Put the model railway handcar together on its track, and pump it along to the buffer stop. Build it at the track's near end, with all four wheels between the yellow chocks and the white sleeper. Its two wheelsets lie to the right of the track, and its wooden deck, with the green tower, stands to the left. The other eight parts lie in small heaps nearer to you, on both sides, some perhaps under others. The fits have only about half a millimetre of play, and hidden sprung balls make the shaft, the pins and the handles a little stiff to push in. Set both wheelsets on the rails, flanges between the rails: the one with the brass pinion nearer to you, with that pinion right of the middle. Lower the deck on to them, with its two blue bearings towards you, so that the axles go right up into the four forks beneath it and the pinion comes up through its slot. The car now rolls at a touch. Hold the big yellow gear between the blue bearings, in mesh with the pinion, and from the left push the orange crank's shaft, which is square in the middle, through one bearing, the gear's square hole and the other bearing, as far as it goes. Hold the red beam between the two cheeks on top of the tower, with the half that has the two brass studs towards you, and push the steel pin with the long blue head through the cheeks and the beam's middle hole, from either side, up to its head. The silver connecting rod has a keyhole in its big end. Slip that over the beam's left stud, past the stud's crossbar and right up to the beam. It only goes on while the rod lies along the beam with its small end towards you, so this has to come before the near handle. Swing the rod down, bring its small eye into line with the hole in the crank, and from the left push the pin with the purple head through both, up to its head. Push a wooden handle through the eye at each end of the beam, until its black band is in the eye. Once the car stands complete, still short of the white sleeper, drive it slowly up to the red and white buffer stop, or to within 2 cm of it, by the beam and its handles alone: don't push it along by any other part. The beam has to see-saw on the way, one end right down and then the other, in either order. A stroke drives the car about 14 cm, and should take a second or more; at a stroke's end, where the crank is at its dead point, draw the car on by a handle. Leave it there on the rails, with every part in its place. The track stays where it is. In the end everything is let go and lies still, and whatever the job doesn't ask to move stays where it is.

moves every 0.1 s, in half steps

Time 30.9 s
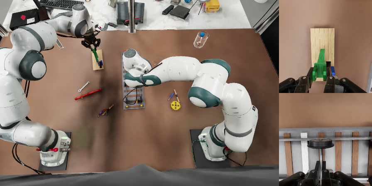C566 R494767388501600500507500400007e577643324 L420744447499600500598501518028e382637341

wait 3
R501504502
R502510503
R502514503
R500512503
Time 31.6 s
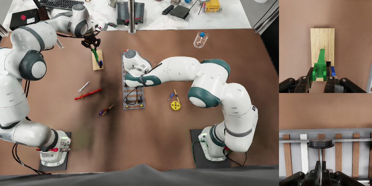C566 R495768388502600500507500400007e577643324 L420744447499600500598501518028e382637341

R498510501
R497508502
R497506502
R498506501
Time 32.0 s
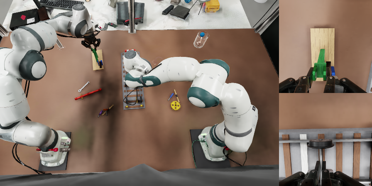C566 R495769388502600501507500400007e576643324 L420744447499600500598501518028e382637341

R498504501498500501517
R498502501498500501517
R498502501498500501516
R497502500500500500507
